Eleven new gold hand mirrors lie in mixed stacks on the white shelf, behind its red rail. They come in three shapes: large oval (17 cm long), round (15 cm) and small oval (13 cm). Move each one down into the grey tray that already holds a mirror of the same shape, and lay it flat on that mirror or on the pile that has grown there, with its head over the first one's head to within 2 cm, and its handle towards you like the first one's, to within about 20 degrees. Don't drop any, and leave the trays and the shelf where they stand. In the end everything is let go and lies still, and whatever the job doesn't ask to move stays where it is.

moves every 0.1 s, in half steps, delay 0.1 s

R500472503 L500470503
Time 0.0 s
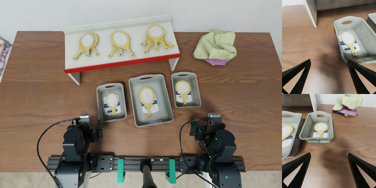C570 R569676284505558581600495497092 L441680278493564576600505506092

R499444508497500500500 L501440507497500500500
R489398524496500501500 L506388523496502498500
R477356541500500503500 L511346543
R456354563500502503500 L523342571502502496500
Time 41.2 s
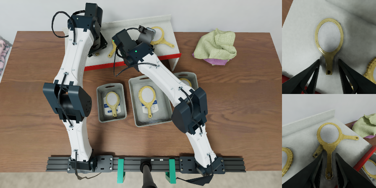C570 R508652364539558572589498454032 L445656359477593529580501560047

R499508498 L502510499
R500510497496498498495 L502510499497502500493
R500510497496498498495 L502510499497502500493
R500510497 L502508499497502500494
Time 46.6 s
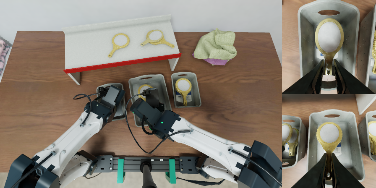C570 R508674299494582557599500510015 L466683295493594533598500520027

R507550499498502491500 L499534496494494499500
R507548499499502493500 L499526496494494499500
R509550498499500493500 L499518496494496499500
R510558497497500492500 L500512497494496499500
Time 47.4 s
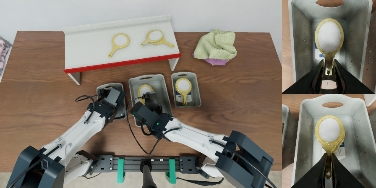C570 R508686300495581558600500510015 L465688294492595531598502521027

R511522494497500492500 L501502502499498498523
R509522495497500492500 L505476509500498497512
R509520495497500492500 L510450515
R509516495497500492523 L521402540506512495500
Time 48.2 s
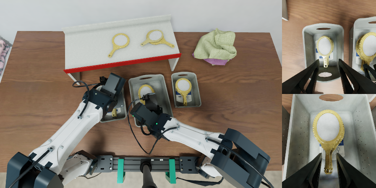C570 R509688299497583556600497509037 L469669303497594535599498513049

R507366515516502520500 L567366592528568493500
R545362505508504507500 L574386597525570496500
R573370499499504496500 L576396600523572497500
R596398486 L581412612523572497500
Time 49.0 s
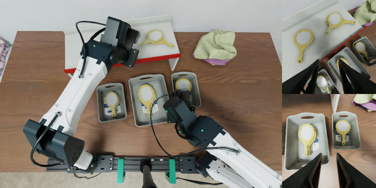C570 R540663294504582558600496499037 L490639343531580551588496452049

R609476457504492505500 L582486626537568492500
R583478463502486503500 L570500598532558492500
R559484469500482503500 L561510577526548495500
R534486478501478504500 L541518542513534497500
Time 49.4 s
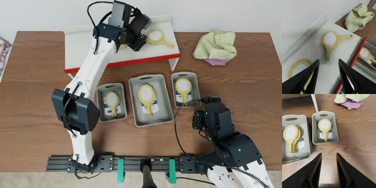C570 R562658287508580560600497491037 L500643364548572551571501430049

R520490484501478504500 L526522523502522499500
R500490490504478505500 L516508508502514499500
R483492495504478505500 L510494503503510498500
R478492497504482505500 L508486501505510496500
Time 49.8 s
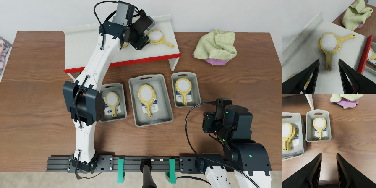C570 R569658285506580559600496494037 L503648368552572546565502424049

R483494498504488505500 L508484501505508496500
R486492498504492505500 L507486502505508496500
R488492497504494505500 L507486502503506498500
R490494497502496503500 L504490502503506498500
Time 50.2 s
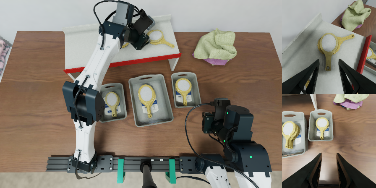C570 R568657285503580560600497499037 L504647368554570546563502423049

R493496501 L503496500
R496496501
hold
hold
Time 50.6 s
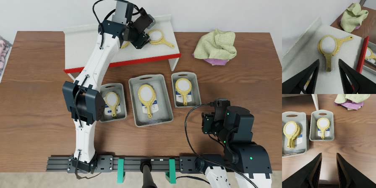C570 R567657285502580560600498500037 L504646369555570546562503422049

hold
hold
hold
hold
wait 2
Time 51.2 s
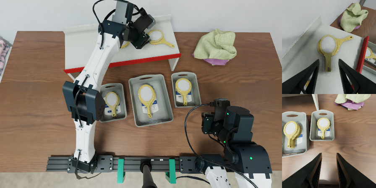C570 R567657285502580560600498500037 L504646369555570546562502421049

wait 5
L501522504496498501500
L505542509494498502500
L503554510492498503500
L503554510492498503500
L503536508
L502522506497498502500
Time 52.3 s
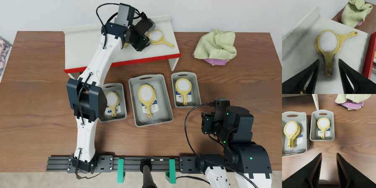C570 R567657285501580560600498500037 L504654369554573542562500421049

L502512503498498501494
L501508502500498500494
L500504500500498500494
hold
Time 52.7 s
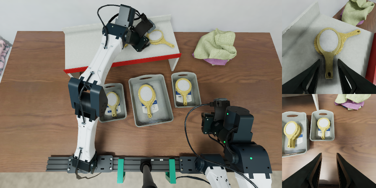C570 R567657285501580560600498500037 L504655370554573542562499421043

L502504499498498501495
L502504499
L500504500500498500495
hold
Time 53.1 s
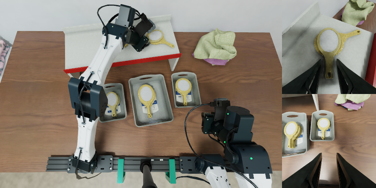C570 R567657285501580560600498500037 L504655370554573542562499422037

L500504497498498501463
L499506496498500501464
L499470498507500499474
L499438498513500497474
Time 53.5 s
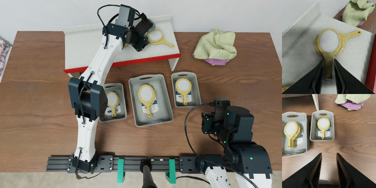C570 R567657285501580560600498500037 L504655371554573543563499422027

L493398478515496496474
L485358461518490496490
L468348418509480498490
L456360387500470500490
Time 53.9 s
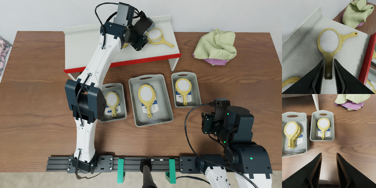C570 R567657285501580560600498500037 L502648367552573545565500424027

L450398359490458503490
L451428350487450503490
L447450348482444504490
L439454352484440505490
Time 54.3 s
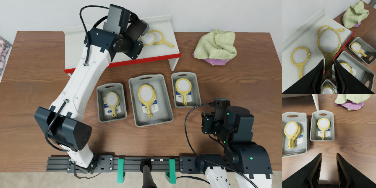C570 R567657285501580560600498500037 L494634341538579549581497441027

L429470358487438503490
L424488361490438503490
L418526374488436504490
L416556388487436506490
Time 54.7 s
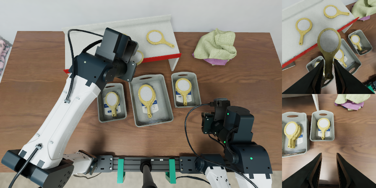C570 R567657285501580560600498500037 L485633319523584549593496463027

L413586403484436505490
L413598413484436505490
L423602425487440506490
L435600437491446505490
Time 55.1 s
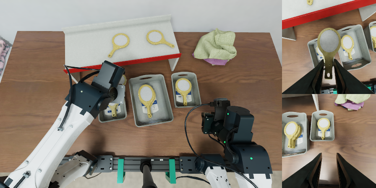C570 R567657285501580560600498500037 L471652299502592540600499498027

L455588459497456502490
L469576474500464503490
L484554490504478502490
L491542495504486502490
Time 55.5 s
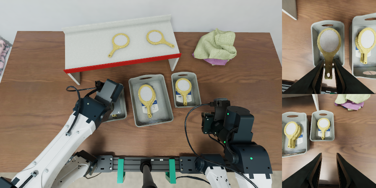C570 R567657285501580560600498500037 L465668293493593535598501517027

L494520499504494502490
L497506500
hold
L498498504
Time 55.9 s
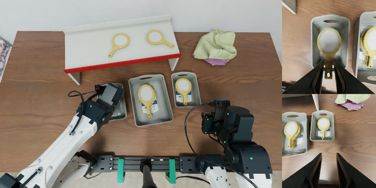C570 R567657285501580560600498500037 L465670293492593535598501520027

L500498503
hold
hold
hold
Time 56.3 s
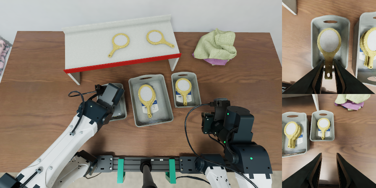C570 R567657285501580560600498500037 L465670293491593536598501520027

hold
hold
hold
R486488537501490502500
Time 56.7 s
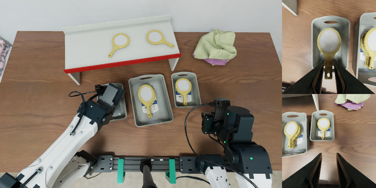C570 R567657285501580560600498500037 L465670293491593536598502520027

R470474572503480500500
R451464612503466500500
R438464628503454500500
R431460636504446502500
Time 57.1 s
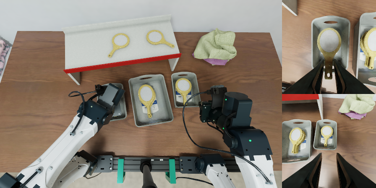C570 R561651302494578562599498512037 L465670293491593536598502520027

R427458634506440501500
R426454635508438501500
R423450638511436501500
R421456639510436503500
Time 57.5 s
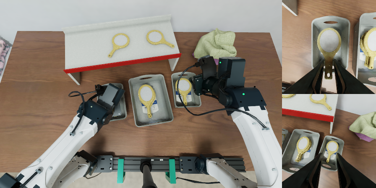C570 R551643326477577559592498538037 L465670293491593536598502520027

R420460637510434503500
R420476632510434503500
R424486629511436504500
R428506618510440503500
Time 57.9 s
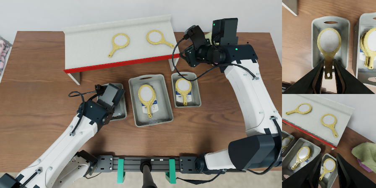C570 R542637348461575554579497561037 L465670293491593536598502520027

R431520613510446503500
R441540590511454504500
R452556571514462504500
R470564539505472503500
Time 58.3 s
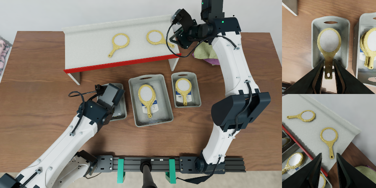C570 R533640367449572547563494577037 L465670293491593536598502520027

R479562522497482502500
R486542508497488502500
R490528503497492502500
R490520500498492504500
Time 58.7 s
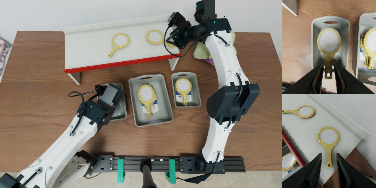C570 R531646371446572544557494582037 L465670293491593536598502520027

R490518500498494504500
R491518502497494502500
R493520501497494502500
R493520501
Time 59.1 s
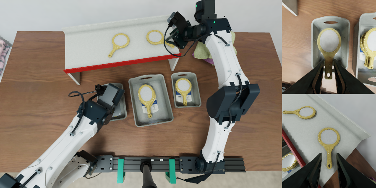C570 R530647371444571543556494582037 L465670293491593536598502520027

R496516498
R499510498
R499506498
R502506499
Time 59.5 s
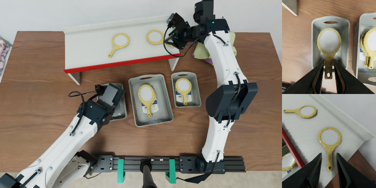C570 R529648371443571542555495583037 L465670293491593536598502520027

R502506499
R502504499
R502504499
R502504499
R502504499
R502504499
R502504499
R502504499
R502504499
R502504499
R502504499
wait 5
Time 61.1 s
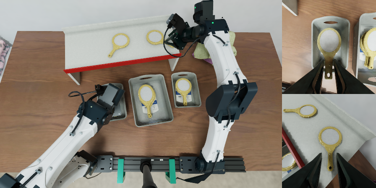C570 R529649371443571541555496584037 L465670293491593536598502520027

hold
R502518503497500500500 L502524506502498499506
R502538506494500499500 L505548509
R503548508492500499500 L501560502498498501509
R502550509492498499500 L498562497494496502500
R502532506 L496550495492498503500
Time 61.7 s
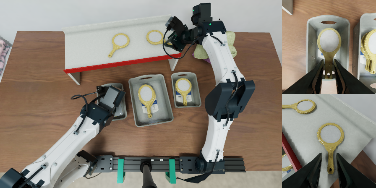C570 R529656371443573538555499584037 L466677295493592540598499521027

R502514506 L496542495495498504500
R502506503 L496538495
R502506503 L496538495495498504500
R502506503500500500494 L495538497494498505500
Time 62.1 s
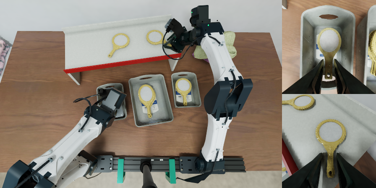C570 R529657371443573537554500584037 L466682295493591540598498521027

R502506503499500498494 L493544495494500505500
R504506505499500498494 L491536492492500506500
R504506505 L490526490492500506500
R504506505 L491518492492500506500
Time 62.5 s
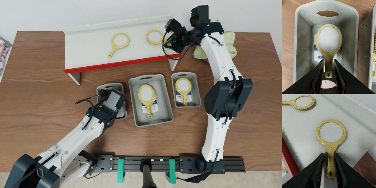C570 R529657371442573536554500584029 L467685296493591540598498522027

R504504505 L491518492492500506500
R504506505500502497472 L491518492494500505500
R504506505500502497472 L491516492494500505500
R505474503509502498484 L492512493494500505523
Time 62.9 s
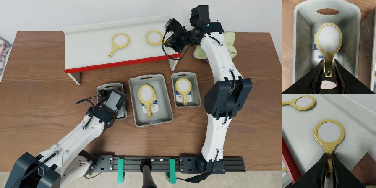C570 R529656371442573536553500585017 L466686295492592539598499522027

R505440503517502499485 L495508497495500504523
R508398497524506499485 L498480504498500501512
R506354485528508501490 L500452513
R516332449512518499490 L512402541506508498500
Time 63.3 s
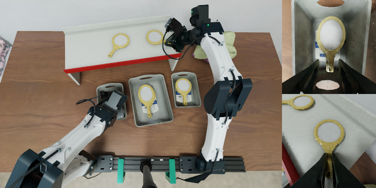C570 R530654372444573540554496584017 L464688291488594532598505521050

R524322417496528498490 L526358571515518493500
R532334396495540497490 L526336594517530492500
R538352381501550494490 L521336598514540492500
R544382356494556492490 L517346606512548493494
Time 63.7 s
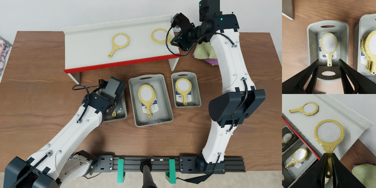C570 R534640359452579539565502576017 L466669301491593535599504514050

R548410348489558493490 L515362610509554495494
R556452351487560493490 L515376616508556497494
R565482357485560491490 L515382623509556495500
R571520370485560491490 L514408634512556496500
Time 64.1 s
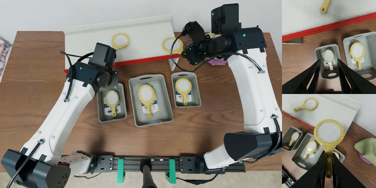C570 R543631333470586541584503554017 L465647321500593538599503491042

R575544385485560491490 L511428644516556495500
R569576410485562491490 L510468642518554496495
R561596432487564490490 L509492638520552497495
R548606454489560489490 L513512610515544496500
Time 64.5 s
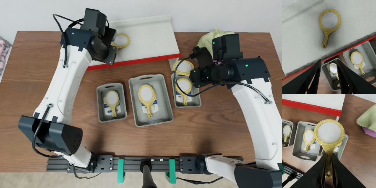C570 R552646316486593535595503530017 L464643345510590541595504468038

R537606466490556490490 L513520587510536497500
R524584481495546491490 L512518554502526496500
R513566487498538494490 L510516535499516496500
R509546495502526496490 L508500519501510494500
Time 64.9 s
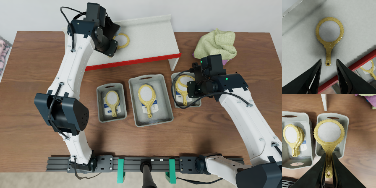C570 R556665312498596529600500508017 L465651355515591538590504456038

R509540495503518498490 L506486513502506493500
R505520496504510499490 L506476513505504493500
R503502498504508499490 L506474513508502494500
R502492499507506499490 L504480512505502493500
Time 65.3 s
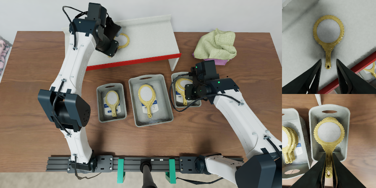C570 R557671312500596527600499502017 L465651355515592537589504454038

R502490499507504499490 L503482510505502493500
R502490499507504499490 L503484510505502493500
R502488499507504499490 L502492506
R500486500507504499490 L502494503
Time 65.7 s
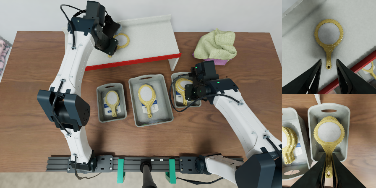C570 R557672312501596527600499501017 L465650356518591538589502454038

R501484502507502499490 L502496503
R501486502
R501494502
hold
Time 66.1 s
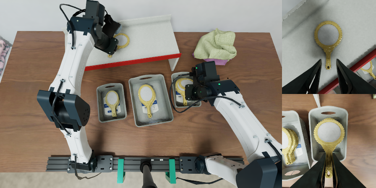C570 R557670312502595530600498500017 L466649356519591538588501453038

hold
hold
R499524506500500500506 L501518507497500500500
R497548510 L501534512496500498500
R498560504499502498509 L501542512492500496500
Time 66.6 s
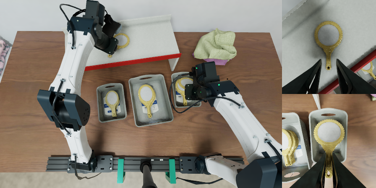C570 R557671314501594534600499500017 L466651358519590538589501453038

R499564498495502497500 L502544506489500496500
R501558494493502498500 L503532500490500497500
R502554493493502498500 L503518498
R502552493493500498500 L502506496
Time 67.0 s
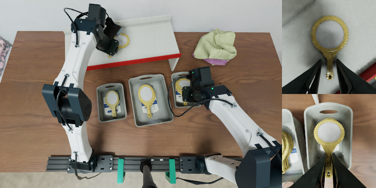C570 R557679314502594535600498500017 L466656359520592535589498454038

R502554493492500499500 L502506496
R501556492492500499500 L502506496497500500493
R501562489489500499500 L502506496497500500493
R503550488489500499500 L503506495497500500494
